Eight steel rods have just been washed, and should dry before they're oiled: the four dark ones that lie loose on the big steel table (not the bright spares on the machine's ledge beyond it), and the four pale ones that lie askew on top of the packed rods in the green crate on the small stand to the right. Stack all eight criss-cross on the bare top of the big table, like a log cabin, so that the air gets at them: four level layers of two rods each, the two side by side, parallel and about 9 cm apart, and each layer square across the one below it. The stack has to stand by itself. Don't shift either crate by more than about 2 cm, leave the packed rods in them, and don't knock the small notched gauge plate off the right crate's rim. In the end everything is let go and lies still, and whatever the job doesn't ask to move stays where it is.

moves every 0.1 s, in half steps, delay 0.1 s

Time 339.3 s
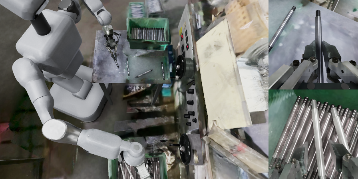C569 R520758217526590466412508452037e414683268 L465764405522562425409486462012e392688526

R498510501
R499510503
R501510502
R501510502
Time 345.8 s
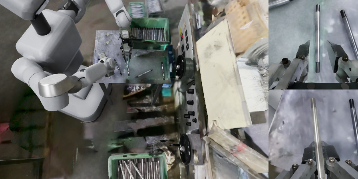C569 R448764386483591539592500540012e427639294 L488764403506587450401500489027e443676518

hold
hold
hold
R497516508 L499518489
R495532513 L501534479
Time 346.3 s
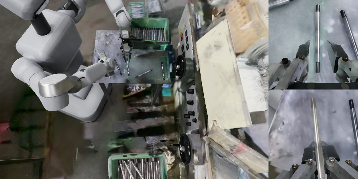C569 R448764387483590539592499540012e427639294 L488764403506586450401501488027e444675517

R491544513 L496550482
R493550510e528558494 L499554483
R494542507e522560485 L496546491
R495528509 L497536497e526482479
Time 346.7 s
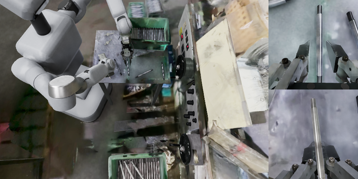C569 R447773389483591538591500541012e432646295 L489773398507586450401501489027e451672513

R500516504 L497522499e517480485
R503510501 L499510503
R501504497499500503517e502518490 L501502502501498502473
R503502497498500501517e499516489 L501502502501498502472
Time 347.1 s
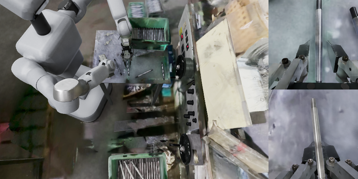C569 R446776390482591539591500541013e433651294 L488776398506587450401500488018e454670510

R504500500500502500514 L501502502500500500482
R502500499500502500505 L501500502500500500488
L499500503500500500488
L498500501500500500488
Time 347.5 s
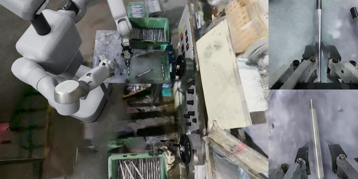C569 R447776391483590539592500540028e433652293 L488776398506587450401500488012e455670510

hold
R500492496 L498498501
R500482496 L498496501
R505458491 L499490498
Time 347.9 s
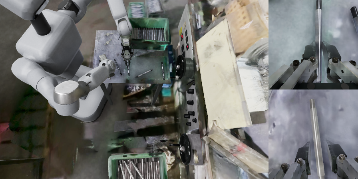C569 R447775390482590539592501540028e431651291 L488776398506587451401500488012e454670511

R509436487e469478472 L501482497e501480497
R521422464501502497500e448472454 L498474496e496478500
R528416445502506499500 L497468499
R539428418502522499500 L491468500500504500490
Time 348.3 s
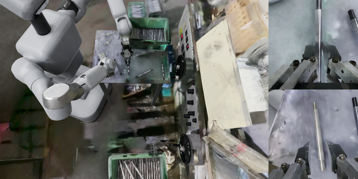C569 R448763384482590539592502539028e424647286 L488773399506587451401500488012e453668511

R545440402501534497500 L487466500498506501490
R541458388500550500500 L480468500497516499490
R539466389501560502500e388516424 L477472502499524498490e490476502
R539472385502562504500e387524431 L475474503499534498490e501464493
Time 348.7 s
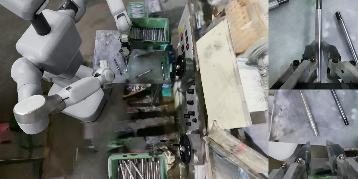C569 R456752365493590543599502512028e406644273 L484767399501587450400499496012e450667513

R539474389503564503500 L475476507499542498490
R542476386503566501500 L478480510500546500490
R539476385503564501500 L478482510500548500490
R539474385503564501500e408508479 L480482509501550497490
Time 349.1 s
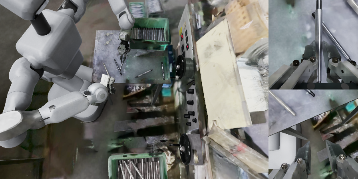C569 R464747342511590543594505466028e385648262 L477763401485586452404499529012e452661510

R541474384504566498500e419506487 L477484508499550498490
R542474381502564499500 L477484506499548498490
R540476382503564501500 L476486509500548500490
R542474377500564500500e462436527 L473486508500550500490
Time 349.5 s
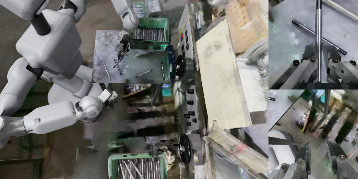C569 R472743319529588537568508427028e370648260 L471760403469586461421499562012e457655504

R538476372499564498500 L475488507499550498490
R537476375499564498500 L472490506499546498490
R536476378502564499500e490460520 L470490507500542500490
R538474377500564500500e501460522 L468496506500530500490
